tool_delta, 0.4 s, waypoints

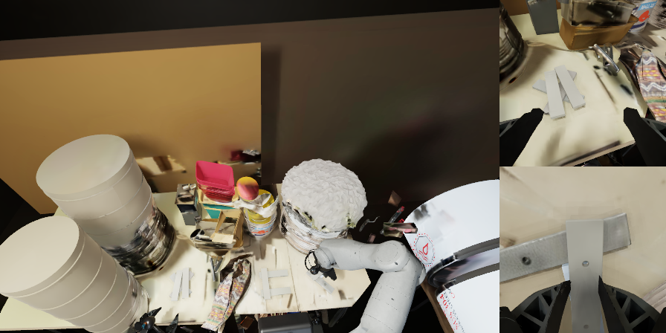R 309 1252 495, 6 99 9, -49 -5 87, 29. L -365 1101 284, 23 59 78, 96 0 -28, 82. Camera 1275, -2 71 70, 100 3 0

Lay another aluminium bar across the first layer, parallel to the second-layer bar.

R513504474500500500471
